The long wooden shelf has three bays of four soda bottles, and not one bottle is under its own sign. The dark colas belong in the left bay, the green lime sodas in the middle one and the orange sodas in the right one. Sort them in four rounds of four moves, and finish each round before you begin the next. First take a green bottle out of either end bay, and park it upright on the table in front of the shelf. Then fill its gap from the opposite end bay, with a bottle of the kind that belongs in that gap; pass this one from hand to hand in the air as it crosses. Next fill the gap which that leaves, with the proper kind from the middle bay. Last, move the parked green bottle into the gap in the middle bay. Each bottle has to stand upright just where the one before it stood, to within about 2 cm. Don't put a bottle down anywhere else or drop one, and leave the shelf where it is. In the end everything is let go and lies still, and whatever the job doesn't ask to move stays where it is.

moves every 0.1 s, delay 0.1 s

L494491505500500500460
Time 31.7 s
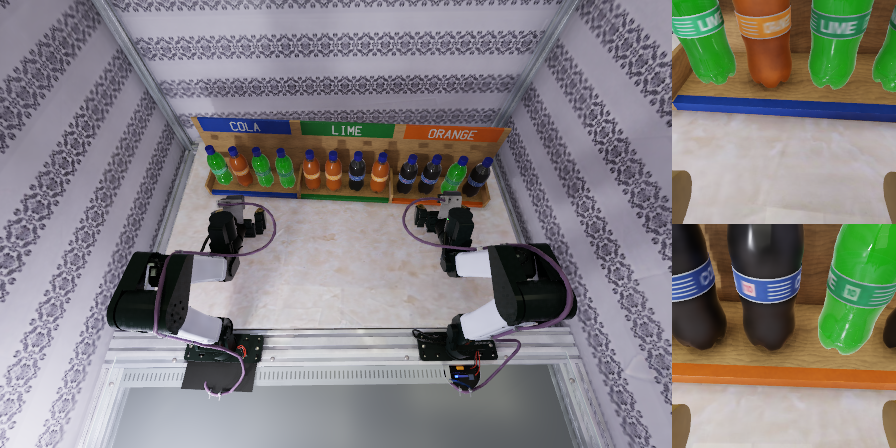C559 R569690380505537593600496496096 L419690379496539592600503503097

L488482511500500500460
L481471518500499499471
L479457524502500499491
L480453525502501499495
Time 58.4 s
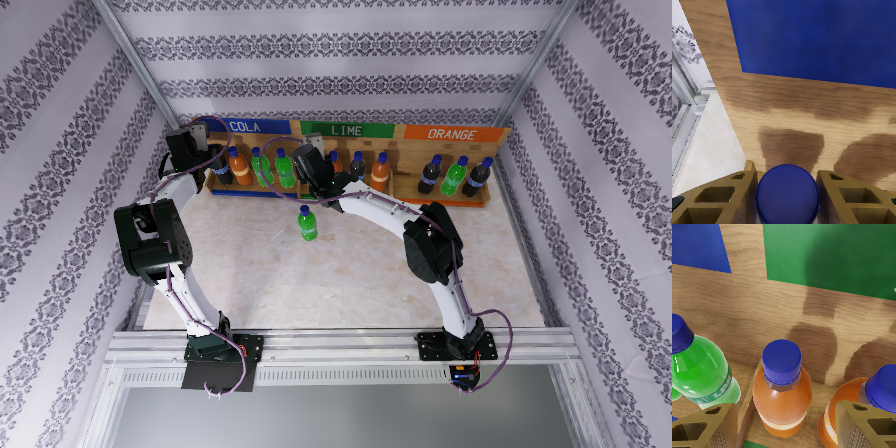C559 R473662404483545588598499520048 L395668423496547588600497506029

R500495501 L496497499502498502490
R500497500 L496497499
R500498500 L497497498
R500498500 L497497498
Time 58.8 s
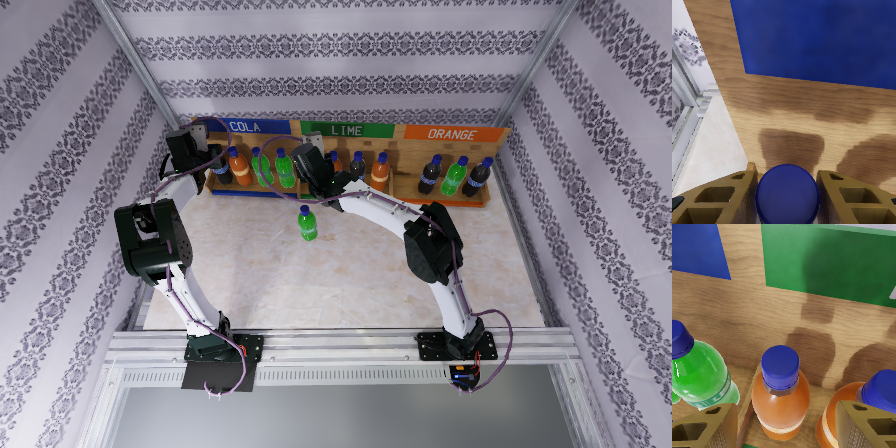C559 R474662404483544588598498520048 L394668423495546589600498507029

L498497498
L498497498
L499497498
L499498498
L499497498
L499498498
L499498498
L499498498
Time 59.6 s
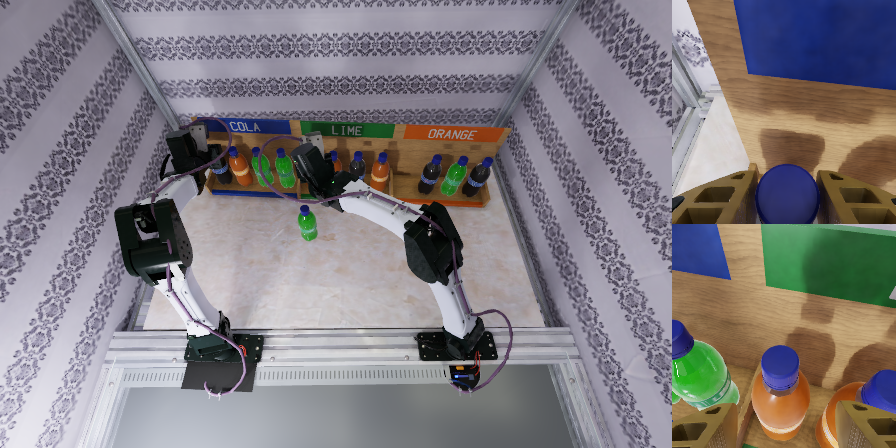C559 R474662404483544588598498520048 L394668423494545589600498507029

L500498499
L500498499
L501498499
L501498499
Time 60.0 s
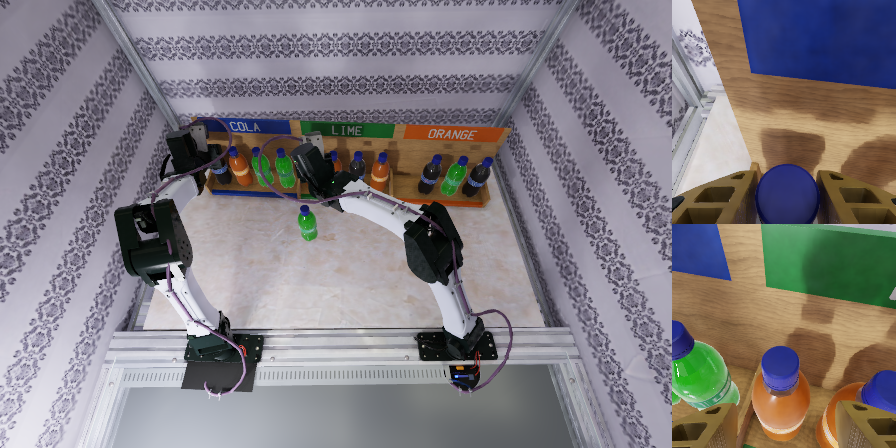C559 R473661405483544588598499520048 L394668423494545589600498508029

L502498500
L501498500
L501498500
L501498500
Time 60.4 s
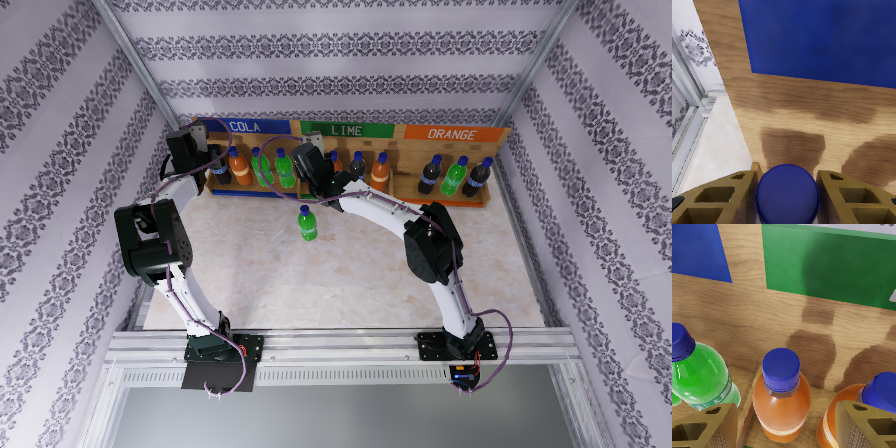C559 R473661405483544588598499520048 L394668423493545589600499508029

L502498500
L502498500
L501498501
L501498501
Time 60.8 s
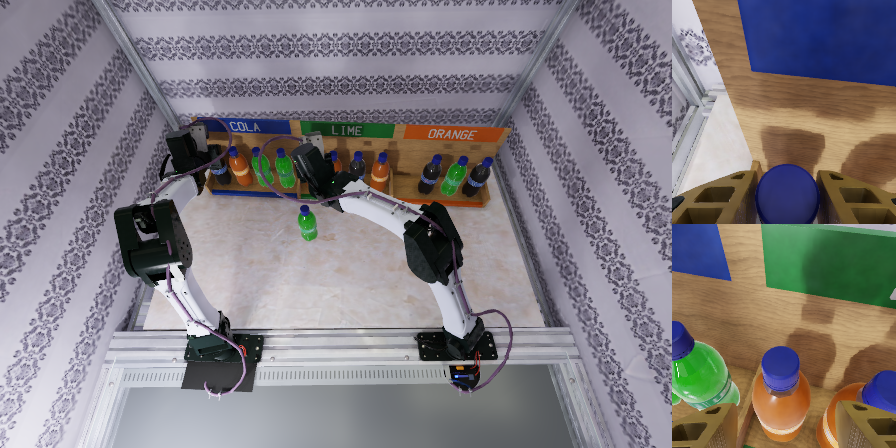C559 R473662405483544588598499520048 L394668422493546589600499508029

L501498501
L501498501
R494505510500498500500 L501498501501500499521
R489511520500497500500 L501498501501500499521
R486515529500497500500 L501498501501500500518
R483523534499496500500
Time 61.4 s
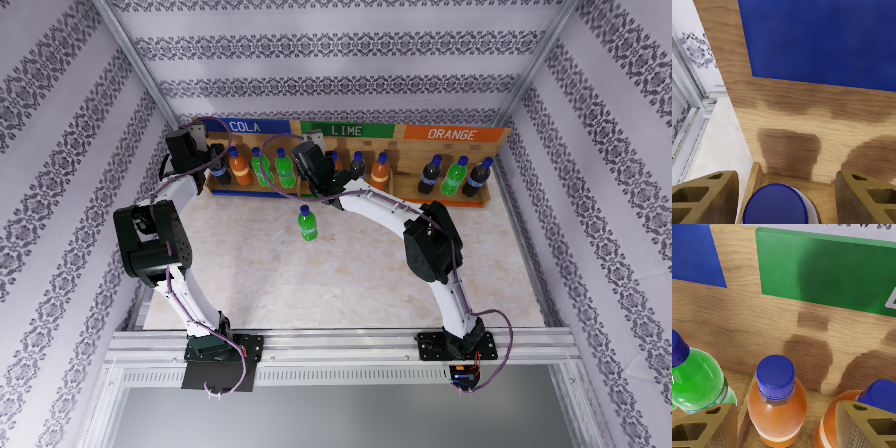C559 R474660409484542589598499518048 L394666422493544589600499508048

R486528526498497499500 L500494500
R489526517497498498500 L499483499
R490519508497498499500 L500472492
R491520504496498499500 L501466483
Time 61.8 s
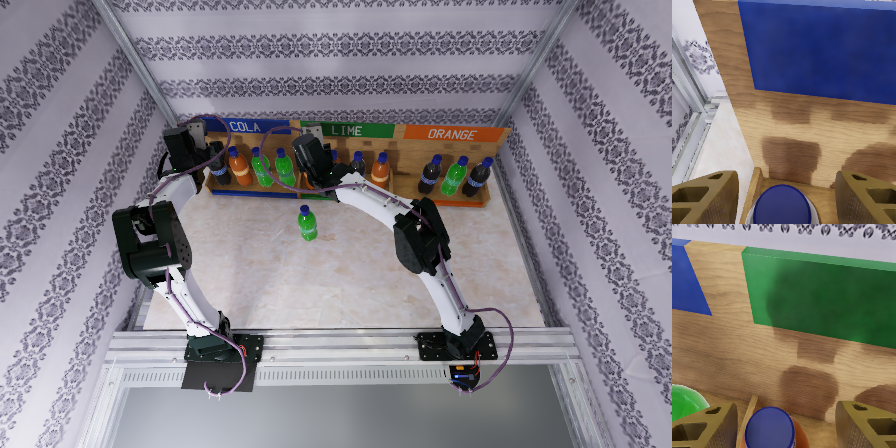C559 R472662416484540590598499518048 L394662422493543590600499508048

R492521502496497498500 L503475470497501499500
R493521502496497498500 L503488461496502499500
R493521502496497498500 L505506455494503498500
R493521501496497498500 L506523451491504498500
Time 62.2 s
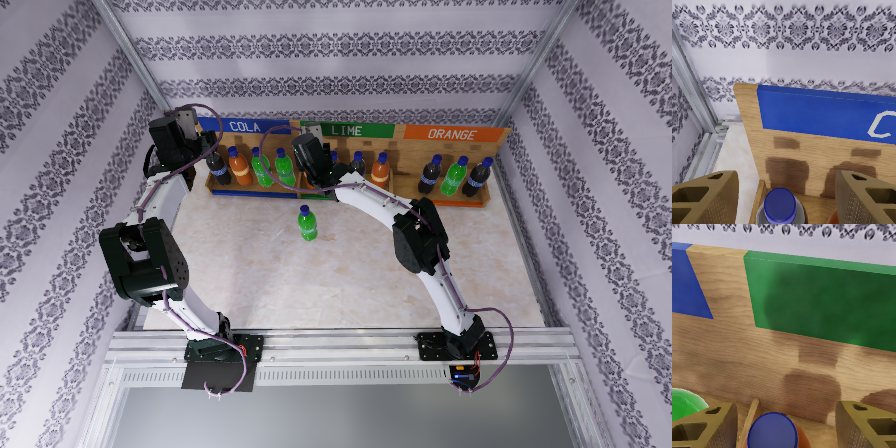C559 R472663416484540590598499518048 L395646413494536593600500507048

R493520501496498498500 L511530454490505498500
R495519499496498498500 L517528457490507498500
R496519498495498498460 L524526461492508499500
R498519497495498498460 L530525464492509499500
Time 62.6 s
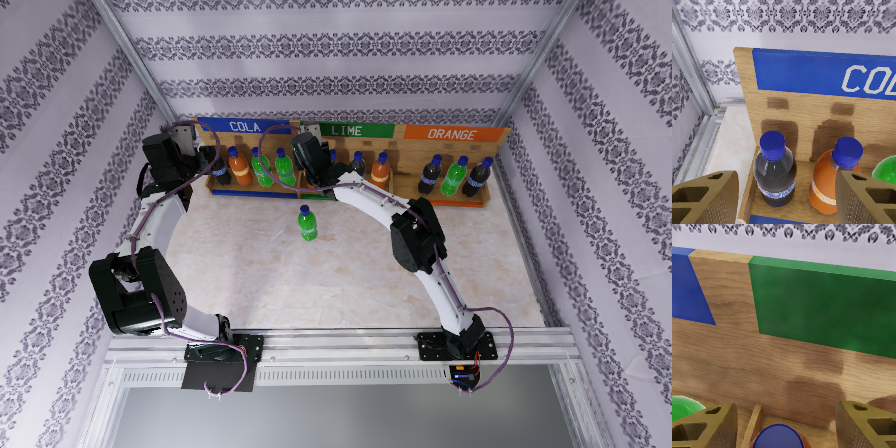C559 R471662417483539590598500518029 L399648400497539592600499503048

R498519497495499497471 L535527466492510499500
R500520496495500496492 L540528469492512499500
R497505497499500500500 L540529469492512499500
R498489500502500503500 L539529469492512499500
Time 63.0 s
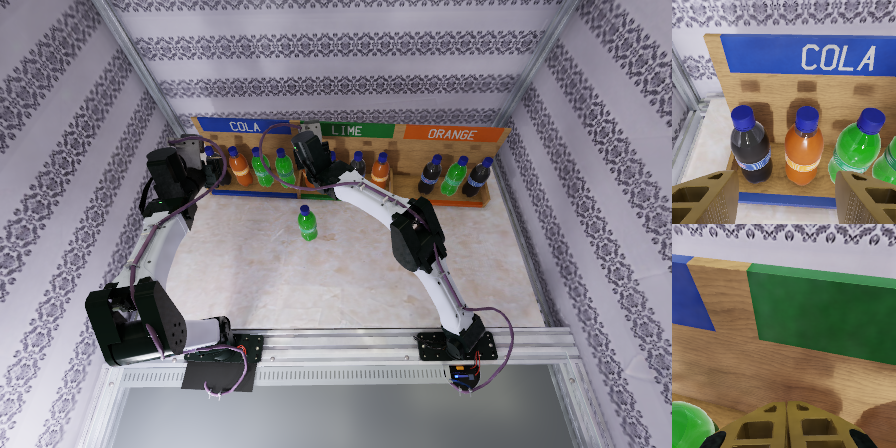C559 R471662418483539591598501518000 L409648390505538592600500495048

R498488500503500503500 L528528477492509499500
R498475495502500503500 L529528477491510499500
R497463490502500503500 L531530475491511500500
R497457478502500503500 L537532469491513500500
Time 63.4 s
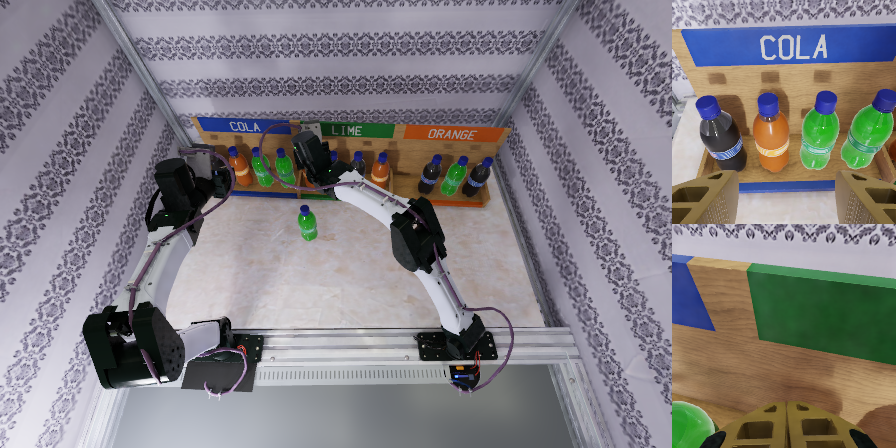C559 R471662418483541590598500519000 L417648384512537592599500487048

R496452468504501504500 L539530466491513500500
R496451456505501505500 L539529467491513500500
R499452447505502505500 L538529467491513500500
R510451448506503505500 L537532467490513501500
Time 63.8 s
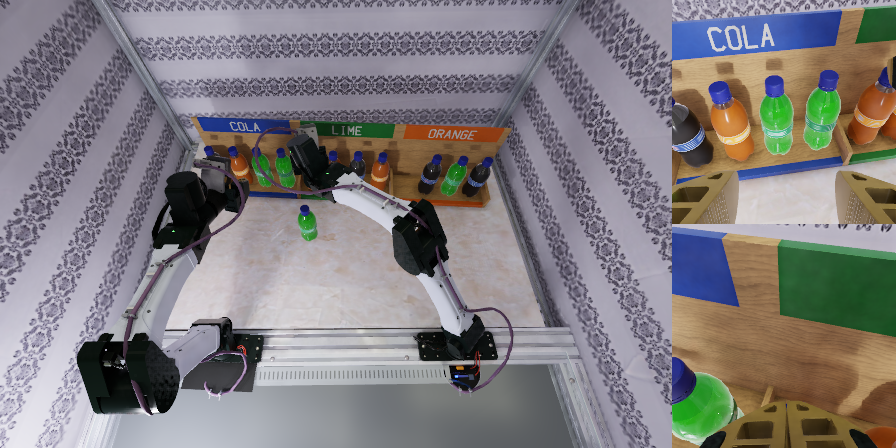C559 R468662408480545587597500523000 L429649375524536590597500474048

R521450454508506506500 L536533467490512501500
R537444468510508507500 L536533468490511501500
R532435484513508510500 L523532477490507501500
R522430496515508512500 L510530487490503502500
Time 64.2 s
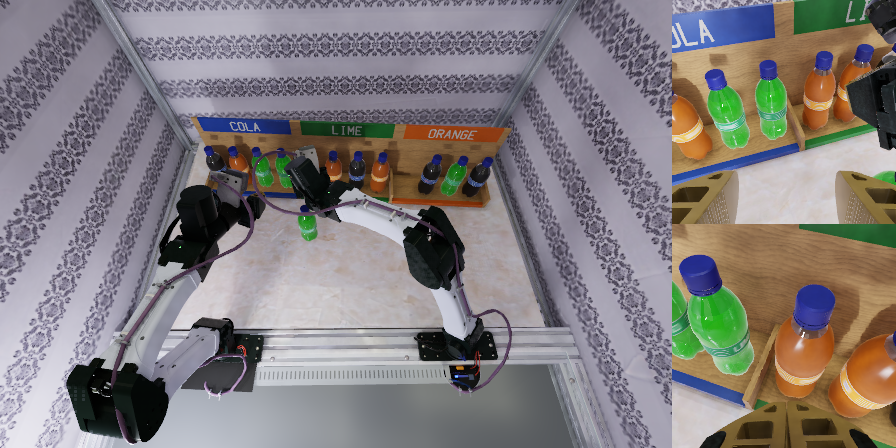C559 R473667393482552583597495525000 L441650365537536586592500460048

R525431498516508513500 L510530486490502502500
R538438498515508512500 L517531480490504502500
R551440497514509511500 L525531473490506502500
R540433503515508513500 L516529480490503502500
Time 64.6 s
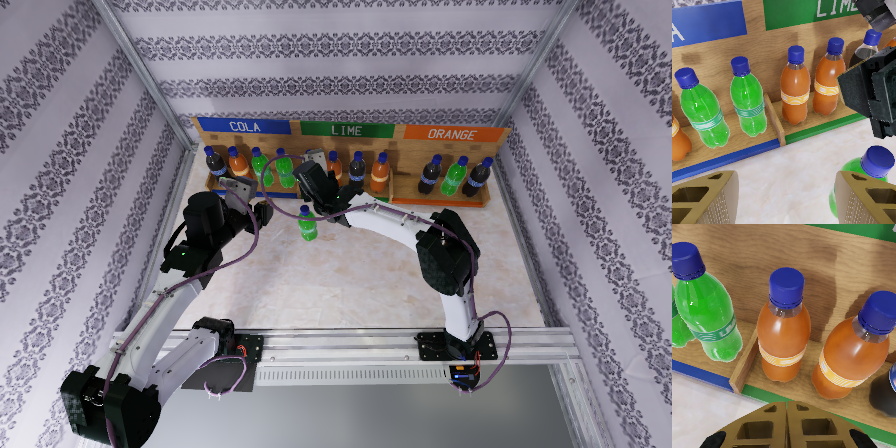C559 R480667390483552584597494523000 L447651361542536583589501454048

R524430506516507513500 L505529490490500502500
R524435504516505513500 L504531490490499502500
R534443500515505511500 L511532485490501502500
R547444499514506510500 L517532481490503502500
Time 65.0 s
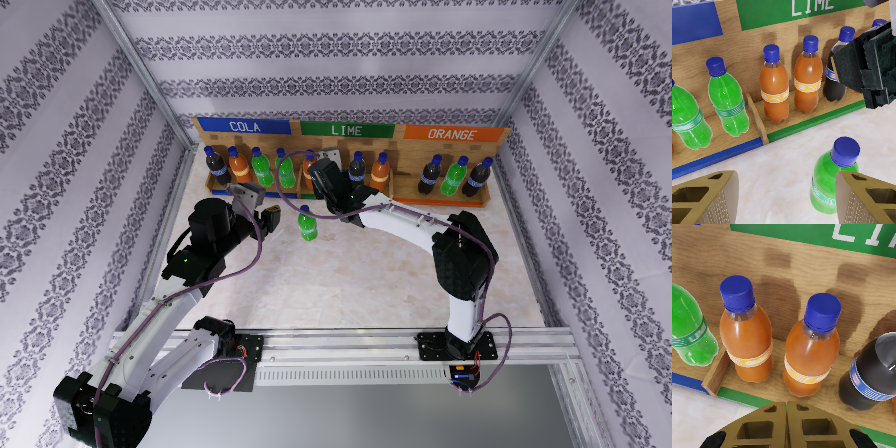C559 R488665391486551585598496519000 L451651357545537581587501451048

R536438503515505511500 L510528487490501502500
R534436503516504511500 L508529489490500503500
R535441501516503510500 L509531492490500503500
R544447498515503509500 L515532491491501503500
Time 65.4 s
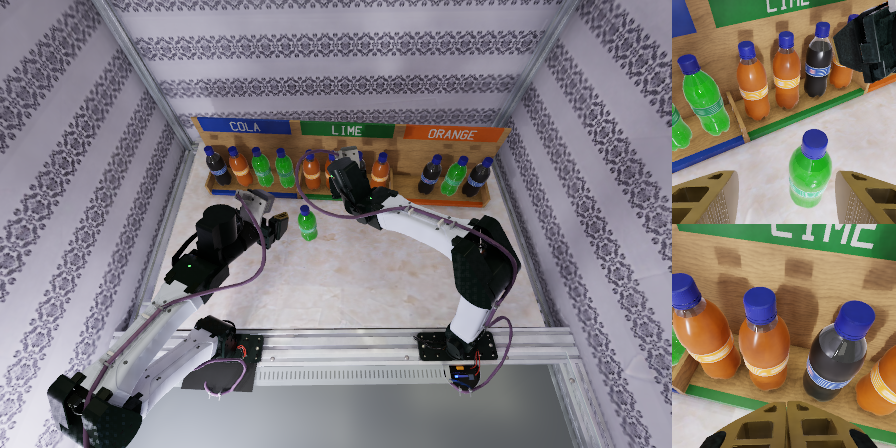C559 R500663390488550586599497515000 L456652353550537579584501446048

R549446499515504508500 L513533496491500503500
R547443500516504509500 L512533501492498503500
R545443499516503508500 L509531506493497502500
R545446499516503508500 L509528509494497502500
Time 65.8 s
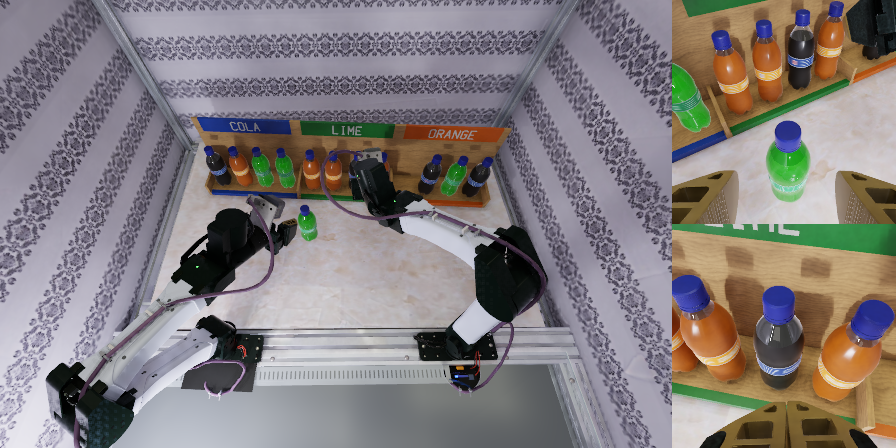C559 R515663389491550586599498511000 L461656351551541576583500444048

R545448498516503507500 L507525510495496501500
R545449498516503506500 L507522511496497501500
R544449499517502505500 L506520510497497501500
R544449500517501505500 L505520510497497501500
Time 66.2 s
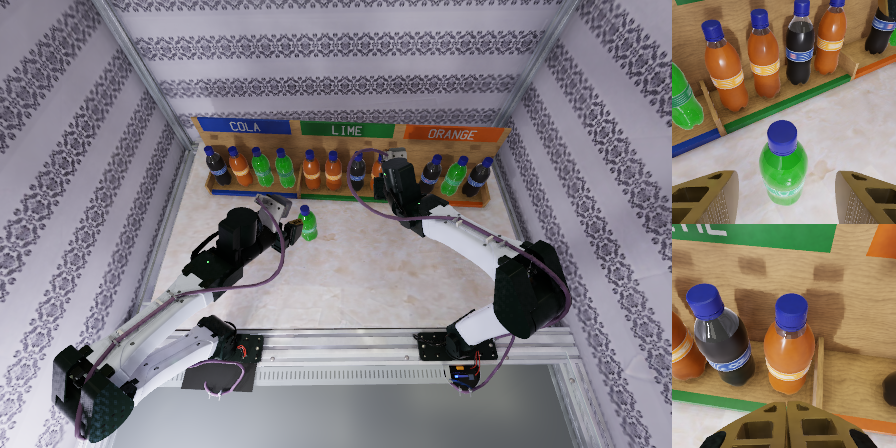C559 R530662389495550587600498507000 L463659354550542576583500445048

R543450507517501504500 L505520509496498501500
R540451513517500504500 L505520509496498501500
R530451525517499503500 L503519507496498501500
R521453533517498502500 L502516505497498500500
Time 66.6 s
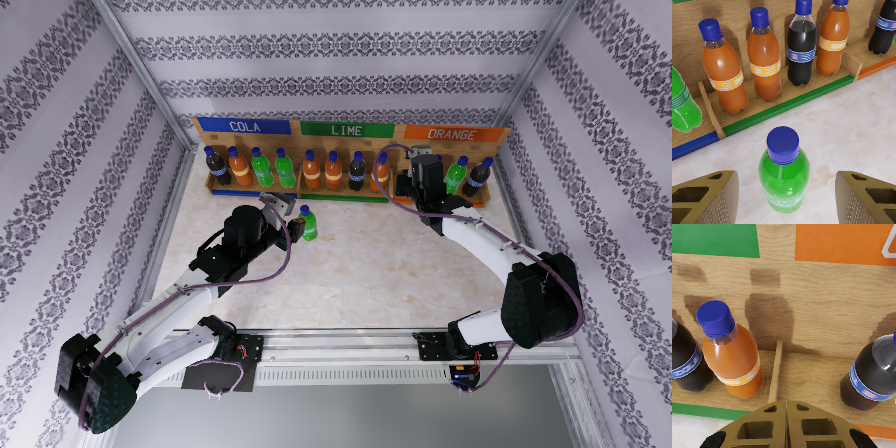C559 R545661391497549587600500504000 L465660356550542576583500445048

R510454542517498502500 L501515503497498500500
R503452549518498502500 L501516502496498501500
R501455547519499502500 L500518502495498501500
R502459543519499502500 L500518501495498501500
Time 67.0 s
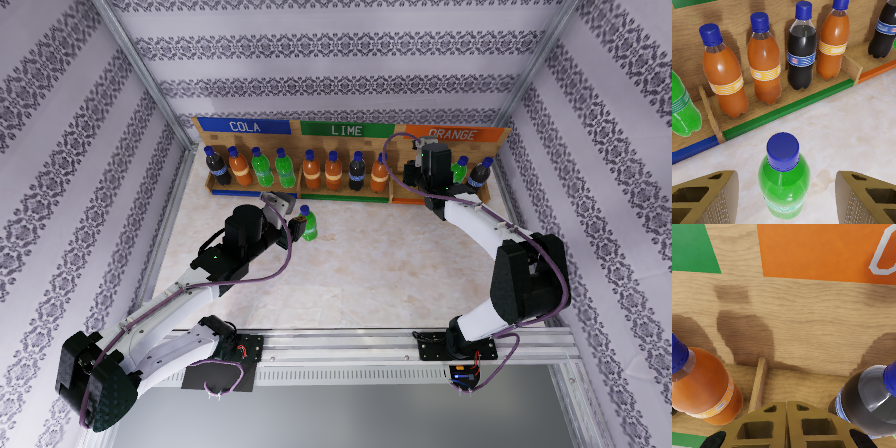C559 R548664403495550586600500506000 L465660357550541576584500445048

R502467531519500501500 L500516501496498501500
R502471522519500501500 L499511500497499501500
R501467515519500501500 L500506500
R502468509516501501500
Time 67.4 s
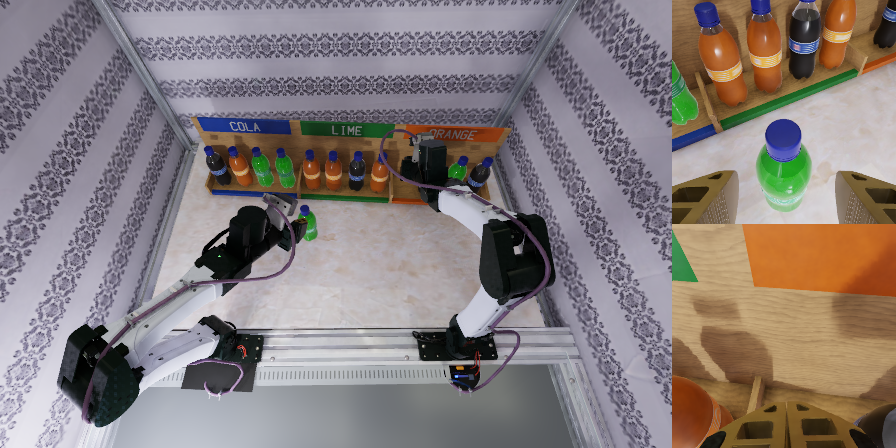C559 R547669409494549587600501507000 L465664357549544575584499446048

R504472506513501500500
R504474504511501500500
R504475503510501499500
R505475503510501499500
